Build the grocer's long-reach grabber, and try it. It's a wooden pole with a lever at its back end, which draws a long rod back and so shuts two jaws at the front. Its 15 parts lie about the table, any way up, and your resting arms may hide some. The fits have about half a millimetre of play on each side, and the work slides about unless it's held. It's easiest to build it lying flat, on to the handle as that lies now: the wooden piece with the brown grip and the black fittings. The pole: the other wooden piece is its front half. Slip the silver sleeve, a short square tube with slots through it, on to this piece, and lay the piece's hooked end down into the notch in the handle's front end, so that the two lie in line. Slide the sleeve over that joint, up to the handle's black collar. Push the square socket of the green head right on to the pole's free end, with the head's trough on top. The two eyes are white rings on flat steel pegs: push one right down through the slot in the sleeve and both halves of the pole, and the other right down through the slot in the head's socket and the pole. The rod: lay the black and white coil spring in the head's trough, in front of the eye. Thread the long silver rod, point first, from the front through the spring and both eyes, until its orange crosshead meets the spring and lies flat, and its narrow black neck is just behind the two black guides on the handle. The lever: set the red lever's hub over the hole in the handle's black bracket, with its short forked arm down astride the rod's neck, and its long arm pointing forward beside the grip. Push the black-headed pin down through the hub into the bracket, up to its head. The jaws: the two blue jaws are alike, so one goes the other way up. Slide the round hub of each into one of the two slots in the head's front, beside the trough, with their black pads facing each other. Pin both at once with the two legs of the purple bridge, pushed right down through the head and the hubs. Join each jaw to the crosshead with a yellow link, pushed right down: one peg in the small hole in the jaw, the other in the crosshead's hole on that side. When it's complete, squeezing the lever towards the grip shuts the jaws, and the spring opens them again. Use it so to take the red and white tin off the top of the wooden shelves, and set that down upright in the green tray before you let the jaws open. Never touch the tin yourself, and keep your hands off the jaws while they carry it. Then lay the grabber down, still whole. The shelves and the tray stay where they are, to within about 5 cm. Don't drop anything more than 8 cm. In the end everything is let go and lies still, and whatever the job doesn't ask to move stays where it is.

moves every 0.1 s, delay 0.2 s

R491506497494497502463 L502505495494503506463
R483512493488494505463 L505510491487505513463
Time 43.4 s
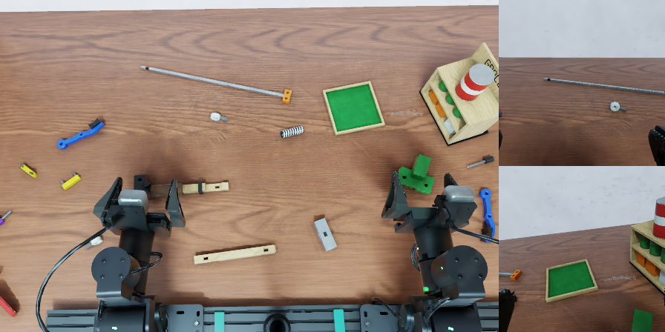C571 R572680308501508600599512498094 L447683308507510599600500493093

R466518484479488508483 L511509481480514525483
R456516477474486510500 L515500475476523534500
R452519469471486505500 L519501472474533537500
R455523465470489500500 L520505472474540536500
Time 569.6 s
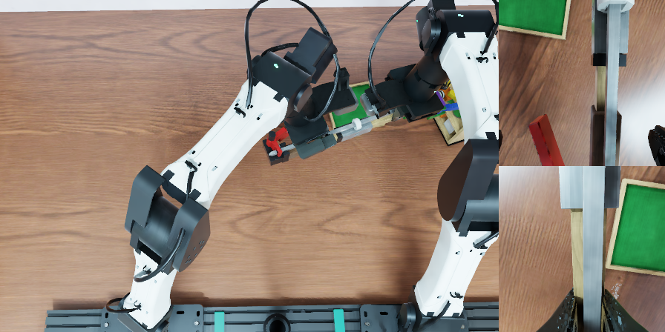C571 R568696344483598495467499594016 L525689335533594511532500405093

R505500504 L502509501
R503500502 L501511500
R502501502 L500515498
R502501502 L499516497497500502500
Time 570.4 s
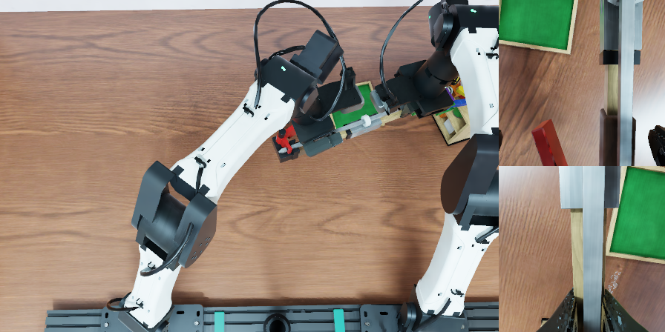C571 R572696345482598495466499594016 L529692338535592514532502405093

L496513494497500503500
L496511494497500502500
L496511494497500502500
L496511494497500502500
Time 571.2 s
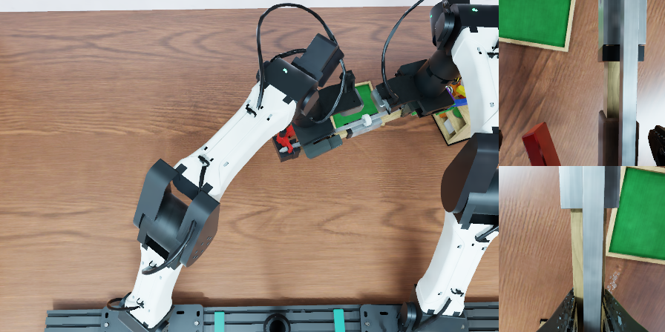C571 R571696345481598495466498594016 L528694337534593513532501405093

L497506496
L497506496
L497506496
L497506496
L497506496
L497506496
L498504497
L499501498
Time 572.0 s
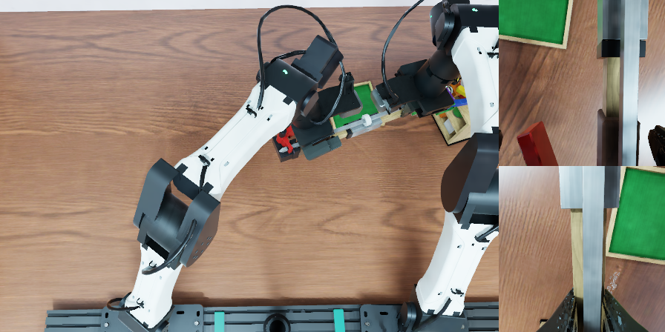C571 R571697345481598495466498594016 L528695337533594512532500405093

hold
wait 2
L500500498500500500495
L501500497500500500495
L502499495500500500491
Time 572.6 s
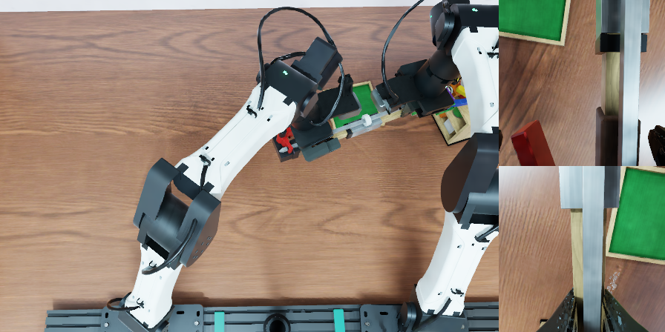C571 R571697345481598495466498594016 L527696336533594511532500405091

L503497495501500500491
L503495494501500499491
L502494495501500499491
L502492495502500499491
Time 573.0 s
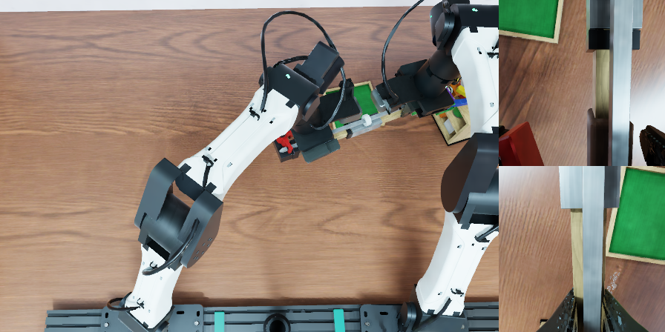C571 R571697345481598495466498594016 L528698334532594510532499405079

L502489494502500499491
L502488495502500499491
L502486496502500498491
L501486497502500498491
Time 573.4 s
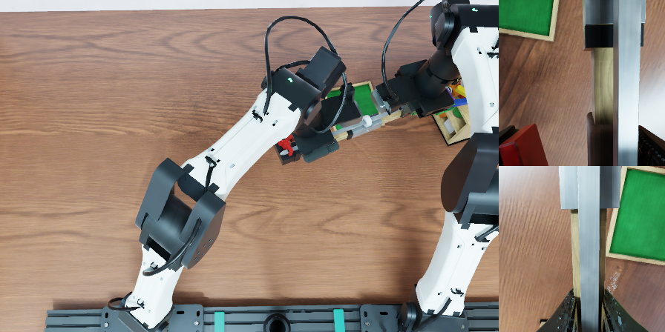C571 R571697345481598495465499594016 L528699334531595510533499405065

L501486496502501498491
L501485497502501498491
L500485499502500497491
L500485499502500497491
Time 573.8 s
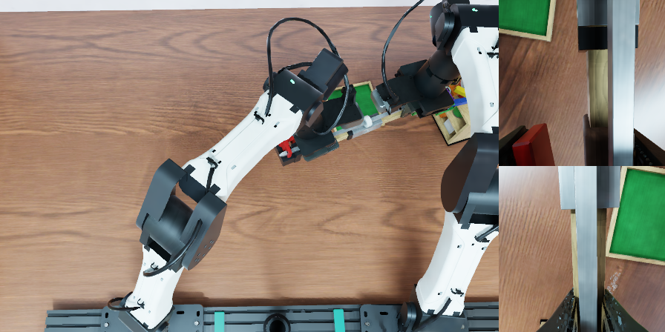C571 R571697345481598495465499594016 L529699333531595509532499405052

L500485499502500497491
L499485500502500498491
L499485500503500498491
L499485501503500498491
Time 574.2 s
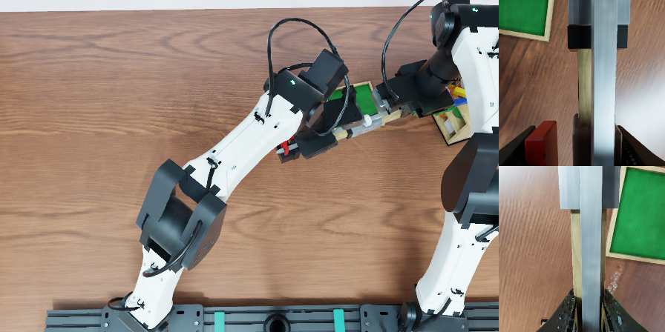C571 R572697345481598495466499594016 L529699333531595509532498405040

L499486501503500498491
L498486501503500498491
L498486502503500498495
L498486502503500498495
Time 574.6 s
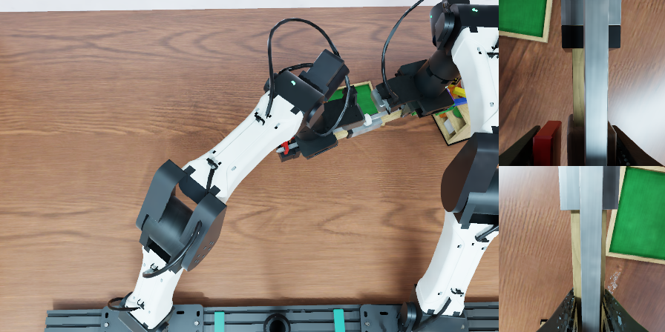C571 R572697345481598495466499594016 L529699332531595509532498405036

L498486502503500498495
L498486502503500498506
L498486502503500498500
L499487501502500498500
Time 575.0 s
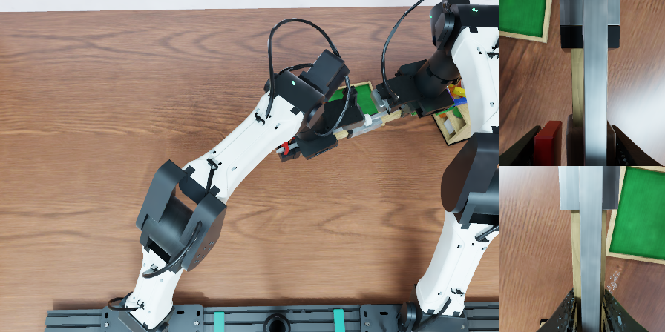C571 R572697345481598495466499594016 L529699332531595509532498405036

L500488501
L501489501
L501489500
R501497499 L502497502500500500500
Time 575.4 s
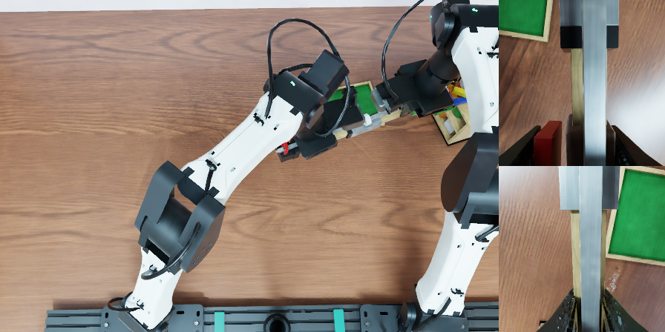C571 R571697345480598495466498594016 L529698332531595509532499405036

R501494499 L503505503498500501500
R501488499 L503498503
R501482500 L503492504
R501480501 L503490505
R500481501 L502490505
R493479499502499500490 L494491502499499501500
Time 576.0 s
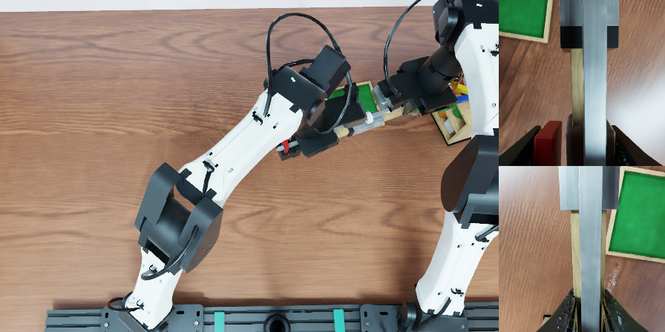C571 R571691345481598495466499594016 L529694332532594509532498405036

R486475497504498500490 L487490499499498500500
R476484492503498500490 L479493497499499499500
R470492488502499500490 L472495495
R467494484 L467498494499499499500
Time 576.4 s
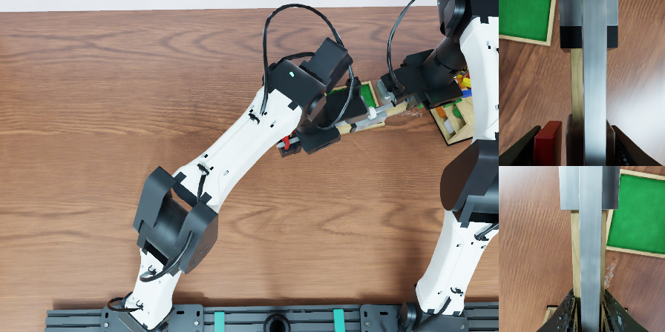C571 R570687344482598495465499594016 L528689331532594509532498405036

R468493482 L469499494
R469493482 L469498493
R468493482 L468498493
R468495483501501499490 L468500495
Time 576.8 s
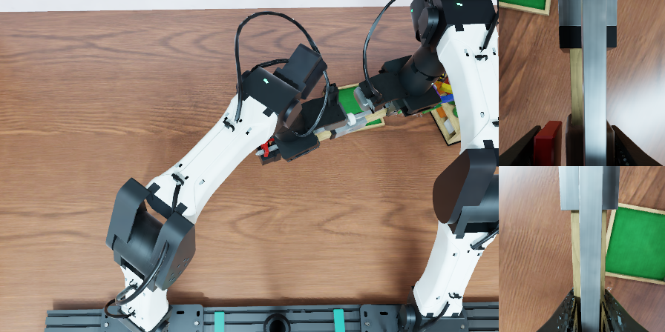C571 R559688341481598495464498593016 L517689326531595508533497406036

R467498485 L467502496
R467506494500500500490 L468507501501499498500
R467514501499499500490 L469510504501498499500
R474516504 L476510506
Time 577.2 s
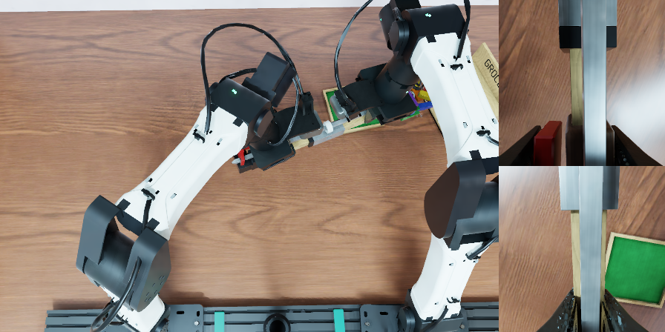C571 R548688338481598495463497593016 L506690324532594509534498406036

R472522506498498501490 L474515506499498500500
R468525509498498501490 L471518508499497500500
R474518507 L476512507
R471518507499498501490 L474512507500497500500
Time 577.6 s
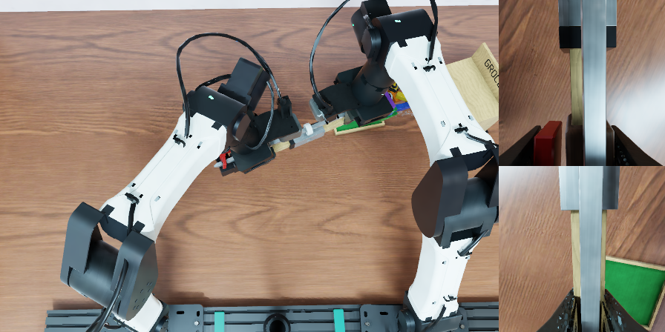C571 R539693340480598494461497592016 L498694324531595510537498407036

R469519510500497500490 L473513509501497499500
R475516507 L478511508
R472519507499498500490 L475513507500497500500
R469520508500498501490 L473514508500497499500
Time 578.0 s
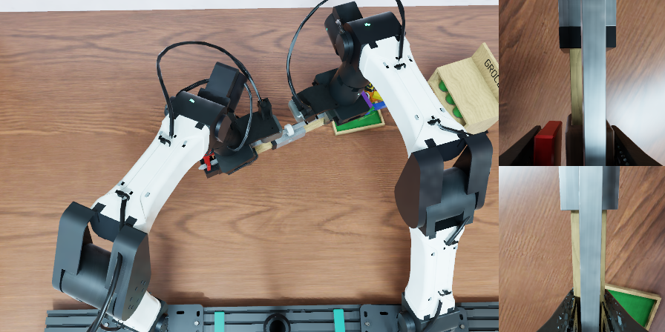C571 R530699343479597493457497590016 L489699326529595511540498408036

R474516507 L478511507
R476519504499498500490 L479519505498498500500
R478520506 L481526505496498500500
R483517505 L485523504496498500500
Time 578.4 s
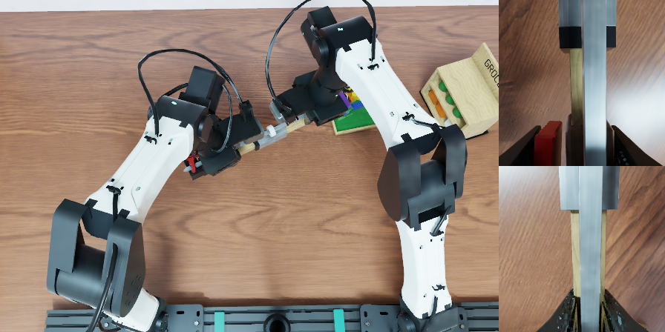C571 R522703345478597492455497589016 L482703327528595511543498410036

R490523497497500499490 L490526502496499500500
R497526494497500498490 L495526501497499499500
R498526492496500498490 L496525501496499499500
R499528489495500498490 L497526498495499499500
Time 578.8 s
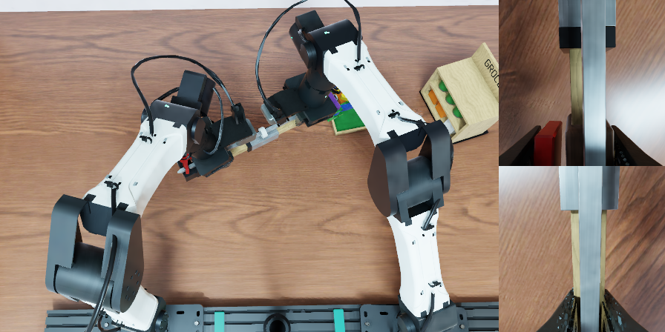C571 R519708347477597492454496589016 L479708328527595513544499410036

R499528490496500498490 L497526499496499499500
R499526490496500498490 L497525499496499499500
R500523490496500498490 L497522499496499500500
R500521491496500498490 L498520500496499499500
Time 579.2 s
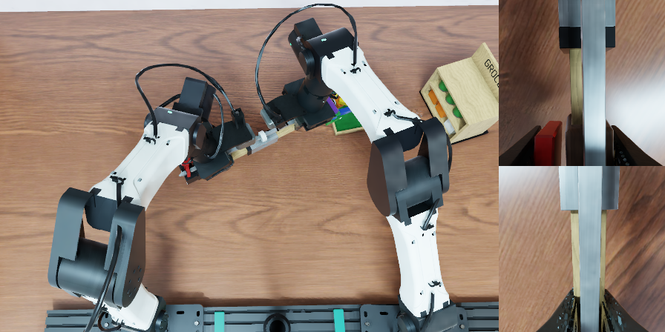C571 R519713346477597491454497589016 L479713327527595512544499410036

R500519491496500498490 L498518500496499499500
R500516491496500498490 L498515500496499500500
R500514491496500498490 L498513500496499500500
R502509495498501498490 L499507501498500500500
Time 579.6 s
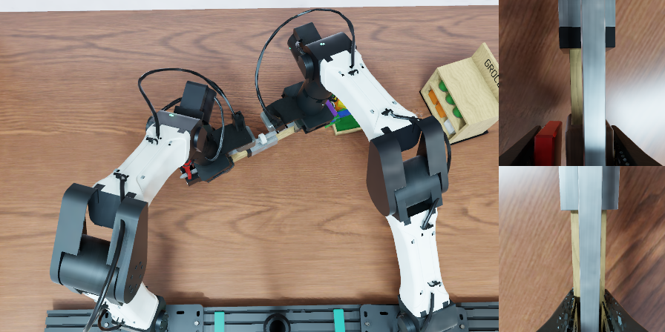C571 R519715346477597491454497589016 L479715327528595512544499410036

R503505500499502499490 L500502502500500500500
R503505499 L500502502
R500506498 L500502502
R500506499 L500502502
R500505499 L500502502
R500505498 L500502502
R500505499 L500502502
R500505499 L500502502
R500505499 L500502502
R500505499 L500502502
R501505498 L500502502
R501505498 L500502502
R500505498 L500502502
R500505498
R500505498
R500505498
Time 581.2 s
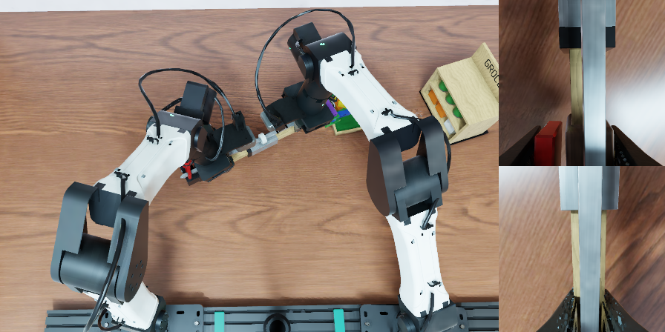C571 R519715347478597492454497589016 L479715328528595512543499410036

R499505498
R501510495497501499490 L499506499498500501500
R502516492496501498490 L498513498497500502500
R502518492497501499490 L498516498497500502500
R502518492 L498516498
R502516492 L498514497
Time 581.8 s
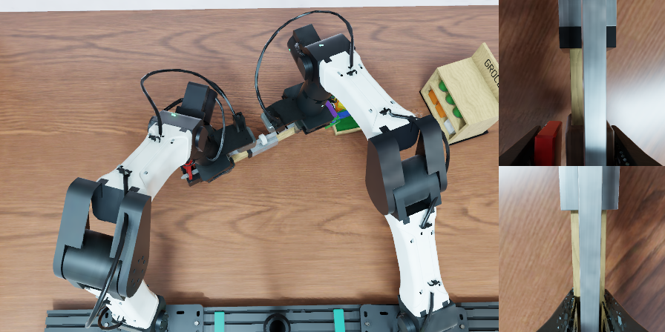C571 R519718346478597491455498589016 L479718328527596510543497410036

R501515493 L498513496
R500517492497499499490 L498515494
R500519491497498499490 L498516492
R500518490496498499490 L497515491
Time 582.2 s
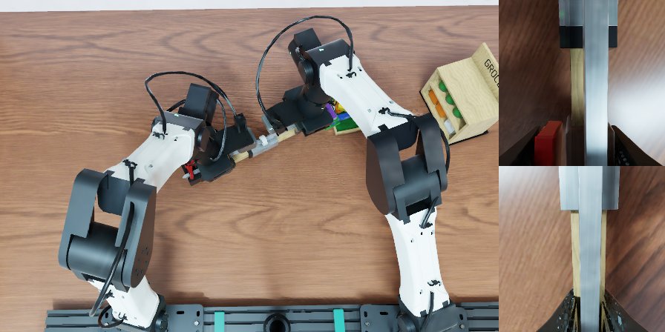C571 R519720348478597493455496589016 L479721329527596511543498410036

R500516489496499499490 L497513490498499502500
R500513489496499500490 L497510490498499502500
R500511489496499500490 L497508490498499502500
R499506492497499500490 L498501492499499501500
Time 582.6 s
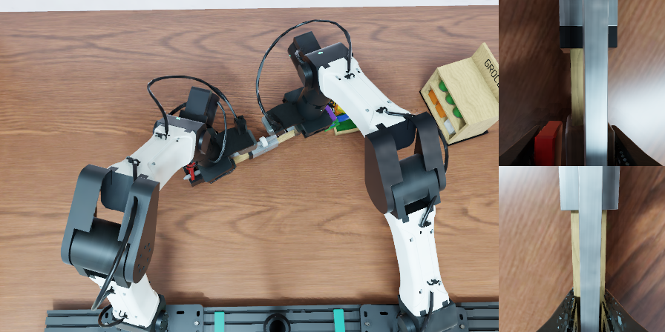C571 R520723348478597493455496589016 L479723329528595512543499410036

R497502496499499500490 L498495494501499501500
R497502496 L498495495
R497502496 L498495494
R497502496 L498495494
R497502496 L498495494
R498502496 L498495494
R499502497 L498495494
R500502497 L499496495
R501502498 L500497497
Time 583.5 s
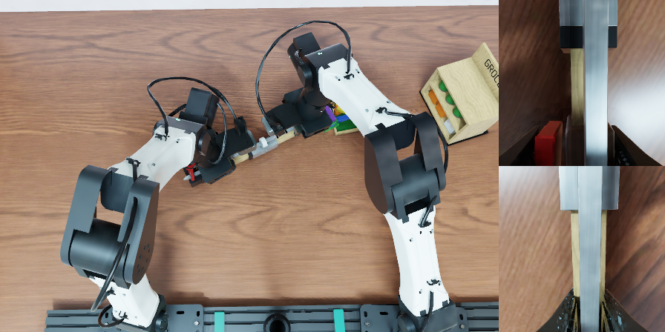C571 R519723347478597493455496589016 L479723329527596512543499410036

R502502498 L501497498
R502502498 L501498499
R502502498 L501498499
R502502498 L501498499
R502502498 L501498499
R502502498 L501498499
R502502498 L501498499
R502502498 L500498499
R502502498 L500498499
R502502498
R502502498
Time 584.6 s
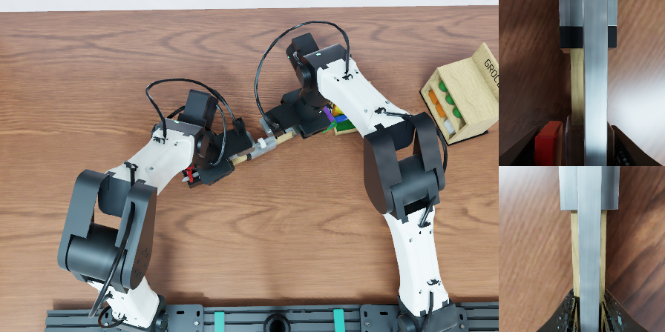C571 R518723347477597493454496589016 L478722328526596513544500410036

R502502498
R502502498
R503502498
R503502499
R503502499
R502502499
R502502499
R503502499 L498501506499499499519
R503501499 L496503511498498499519
R502500501 L497503512498499499524
R498497503 L497504514499500499515
